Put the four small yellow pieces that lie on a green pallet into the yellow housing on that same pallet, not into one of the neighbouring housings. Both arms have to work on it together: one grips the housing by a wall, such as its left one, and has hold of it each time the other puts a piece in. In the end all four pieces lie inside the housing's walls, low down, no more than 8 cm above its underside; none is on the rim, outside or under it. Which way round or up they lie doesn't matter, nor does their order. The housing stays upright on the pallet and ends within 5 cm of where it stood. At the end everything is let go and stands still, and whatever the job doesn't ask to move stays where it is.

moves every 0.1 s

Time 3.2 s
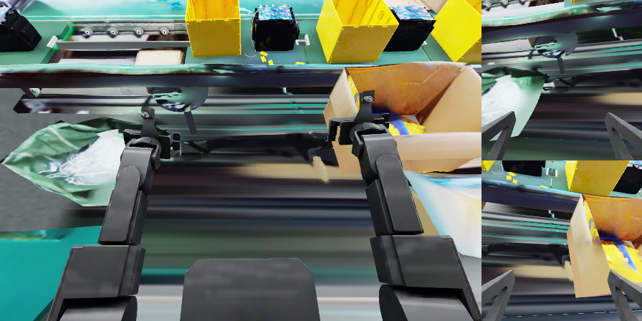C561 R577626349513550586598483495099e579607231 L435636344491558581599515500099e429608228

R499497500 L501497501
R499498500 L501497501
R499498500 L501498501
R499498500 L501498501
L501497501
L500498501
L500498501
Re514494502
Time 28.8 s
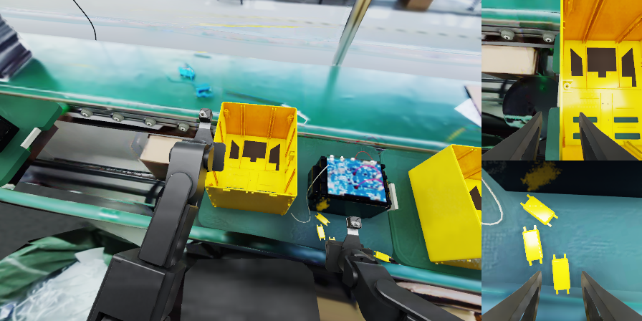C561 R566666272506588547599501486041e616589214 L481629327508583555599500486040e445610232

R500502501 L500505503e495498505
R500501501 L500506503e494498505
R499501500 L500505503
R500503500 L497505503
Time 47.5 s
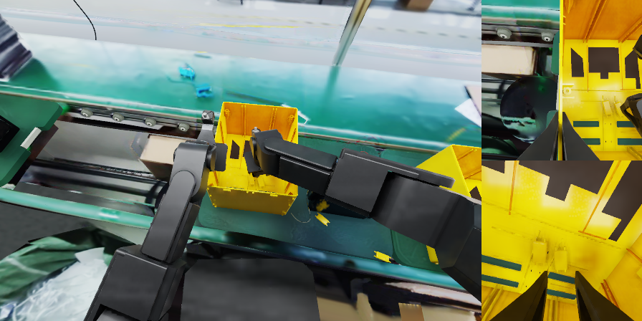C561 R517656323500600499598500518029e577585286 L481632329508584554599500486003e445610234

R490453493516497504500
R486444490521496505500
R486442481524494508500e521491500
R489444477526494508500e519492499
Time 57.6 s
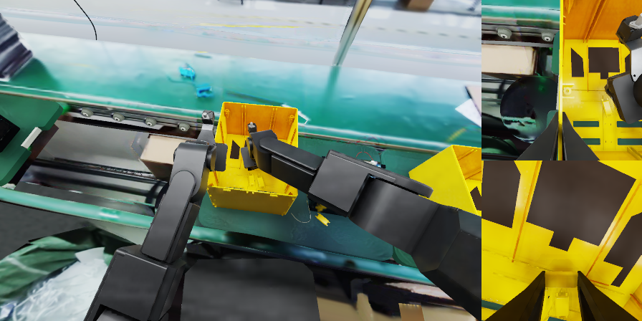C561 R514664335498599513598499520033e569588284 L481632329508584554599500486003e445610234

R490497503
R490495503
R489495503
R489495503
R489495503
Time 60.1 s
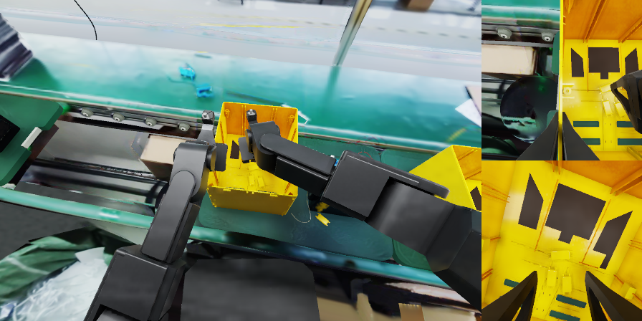C561 R512645335495596528598500519050e577588282 L481632329508584554599500486003e445610234

R515445467520494505500
R518441462523493506500
R525447454522492507483
R531453451520492506483
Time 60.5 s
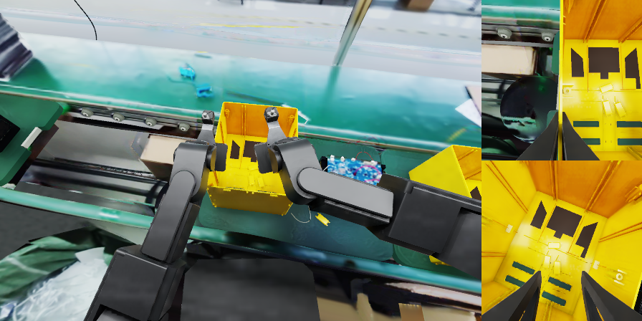C561 R521623323485581557597500525037e596587271 L481632329508584554599500486003e445610234

R540467446516491505492
R544475444514490506500
R552495442509490504500
R553507443506489502500
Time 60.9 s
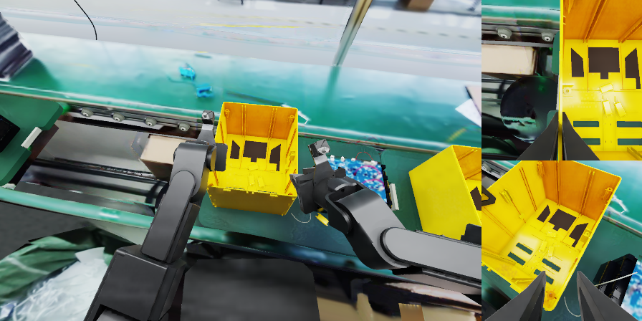C561 R536617303469565569592502540032e620580251 L481632329508584554599500486003e445610234

R555520452505490500500
R553531455502490500500
R552543463502491498500
R555555469501491496500
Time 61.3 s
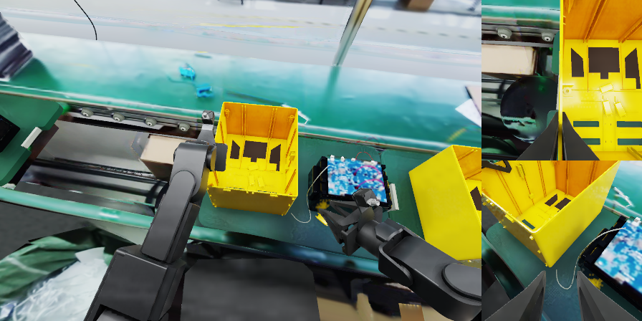C561 R551627287453556568584504555032e636564236 L481632329508584554599500486003e445610234

R552559477500492495500
R552559481499494494500
R543554485499495496500
R538551488498495496500
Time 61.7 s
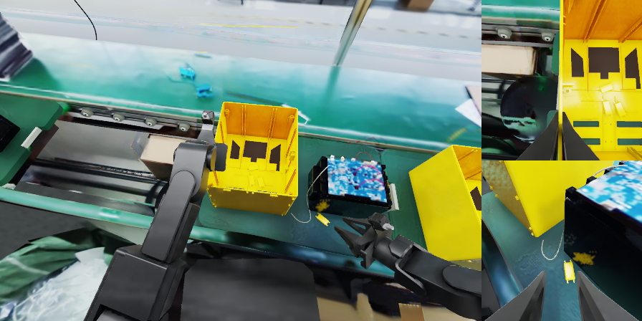C561 R566647282446554564577502563032e638562235 L481632329508584554599500486003e445610234

R524543496498497496500
R509535504500499497500
R496520506
R494514503
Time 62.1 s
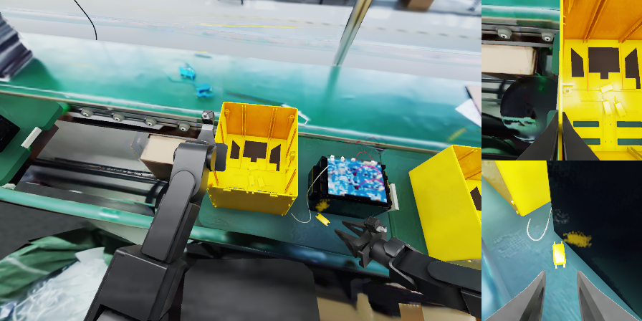C561 R569659283447555564577501564032e635567236 L481632329508584554599500486003e445610234

R499506500
R499502499
R499500497
R499500497
R499500497
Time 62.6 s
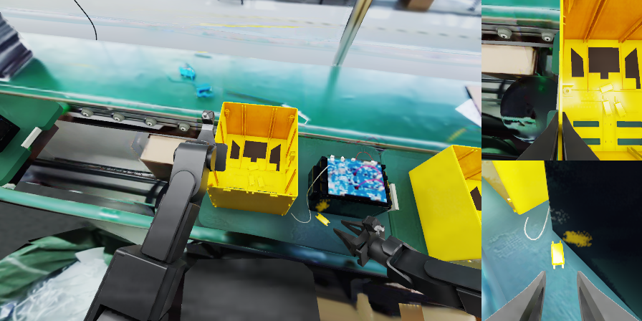C561 R569660284447556564577501564032e634568236 L481632329508584554599500486003e445610234

R499500497
R499500498
hold
hold
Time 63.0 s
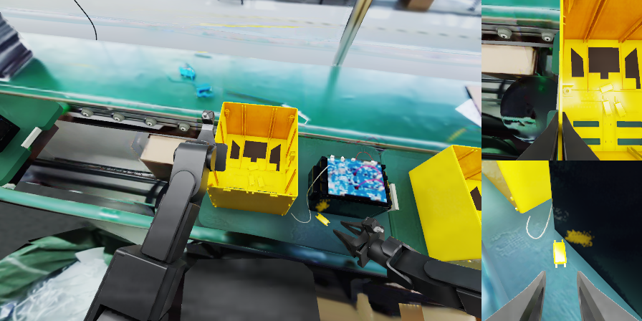C561 R569660283446556563576501564032e634569237 L481632329508584554599500486003e445610234

hold
R495505504499498500500
R491509507
R492506508501499500500
R492505505
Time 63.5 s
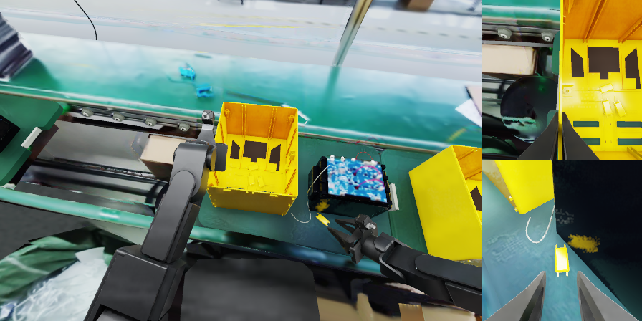C561 R566662285445556562575501566032e632571238 L481632329508584554599500486003e445610234

R496506505
R495505507
R493504506
R495503504
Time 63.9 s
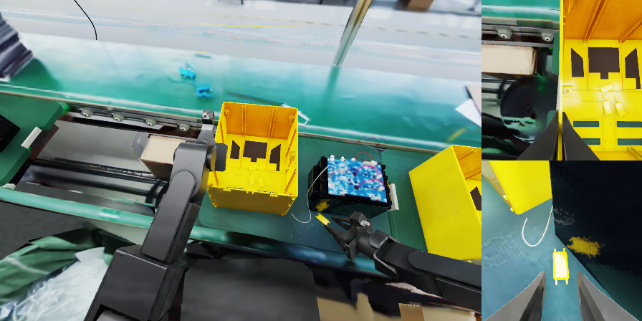C561 R565664288445556562575500566032e630573239 L481632329508584554599500486003e445610234

R496503503
R497504502
R498505501
R498504500
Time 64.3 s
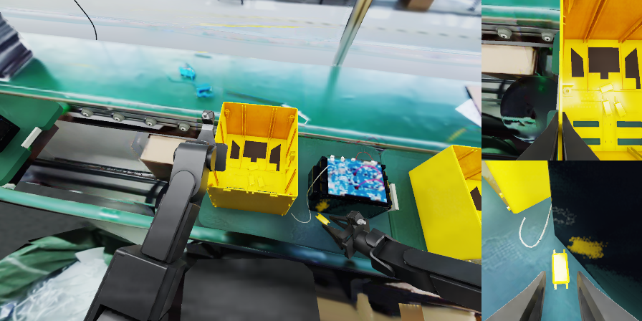C561 R564666289445556562575500566032e629575240 L481632329508584554599500486003e445610234

R499502499499500500478
R499500499500500500478
R498500499500500500489
R498500498499500500495
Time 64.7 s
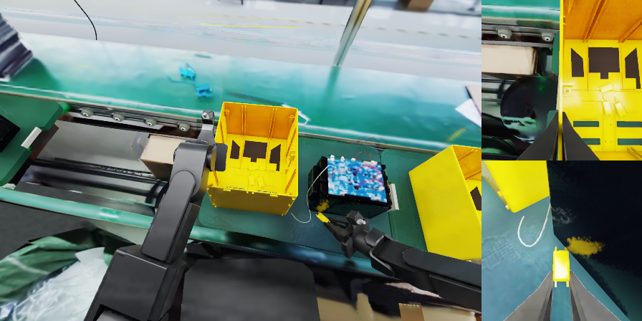C561 R564667289445556562575500566016e629575240 L481632329508584554599500486003e445610234

R497500498499500501495
R498500498500500500495
R498500499500500500505
R498499499
R498499499
R498499499
R498499499
R498499499
R498499499
R498499499
hold
R501493496
R503487493499501500500
R505473489499503500500
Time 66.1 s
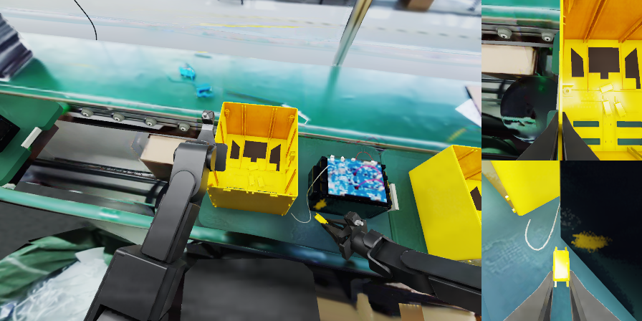C561 R562665287445557561575501566016e630574239 L481632329508584554599500486003e445610234

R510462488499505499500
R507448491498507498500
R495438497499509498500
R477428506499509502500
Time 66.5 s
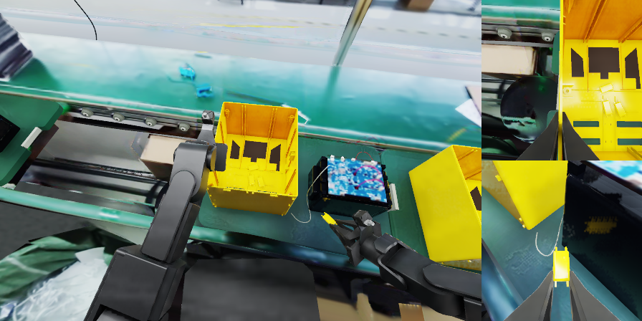C561 R561648284456563565582499557013e635567236 L481632329508584554599500486003e445610234

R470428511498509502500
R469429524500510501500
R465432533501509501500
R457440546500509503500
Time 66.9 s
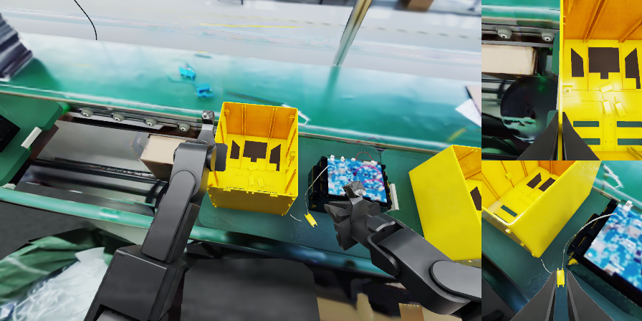C561 R550627292470570565590498543010e633570238 L481632329508584554599500486003e445610234

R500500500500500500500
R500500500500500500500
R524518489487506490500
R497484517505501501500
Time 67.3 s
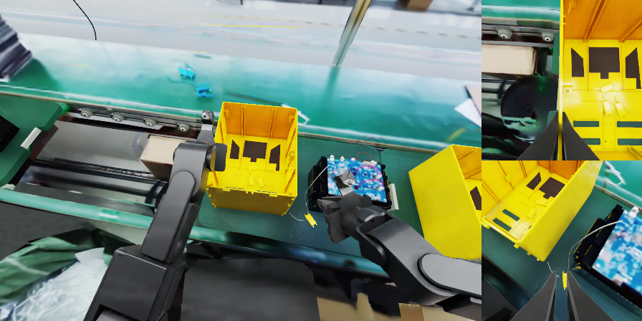C561 R548626292471572564591500541010e630573241 L481632329508584554599500486003e444610234

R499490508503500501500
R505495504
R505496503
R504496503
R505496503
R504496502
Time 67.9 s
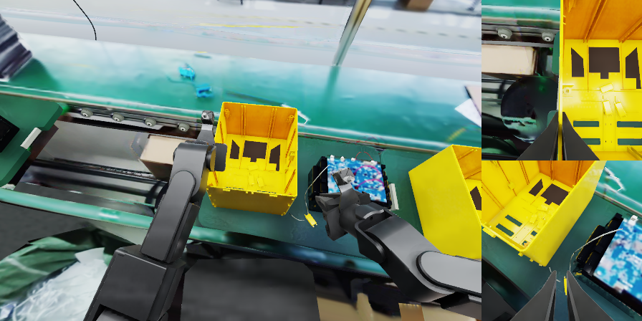C561 R547625293471570565591500541010e629574242 L481632329508584554599500486003e444610234

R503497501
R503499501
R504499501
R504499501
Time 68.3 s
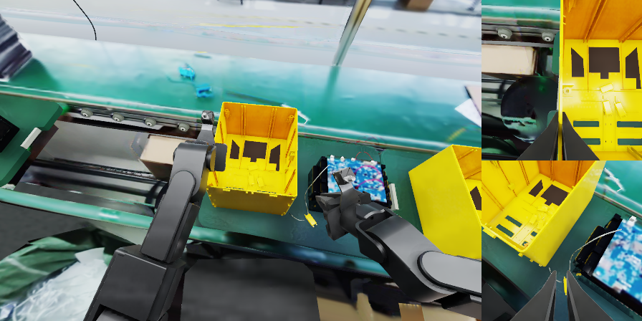C561 R547625293471570565591500541010e629574242 L481632329508584554599500486003e444610234

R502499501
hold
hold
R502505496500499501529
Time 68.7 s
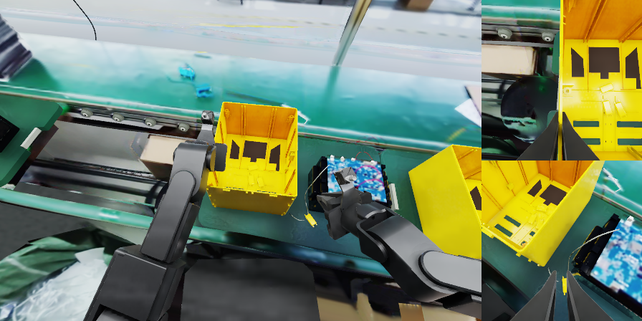C561 R547624294470569566591499542017e630573241 L481632329508584554599500486003e444610234

R504511492501497501529
R513527483498497500516
R520540477497497499500
R526551475498498497500
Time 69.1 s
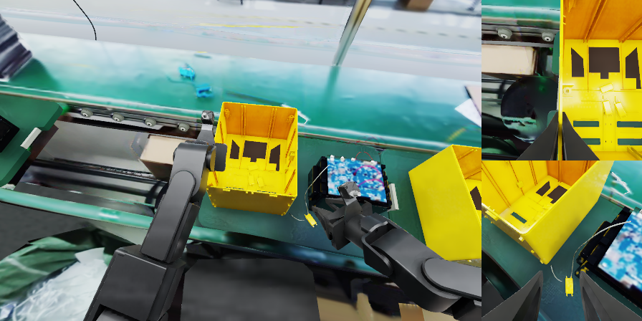C561 R549631290463564567588501548038e632571238 L481632329508584554599500486003e444610234

R528557475498498497500
R527559476497499497500
R527556480497499497500
R517548488496499497500
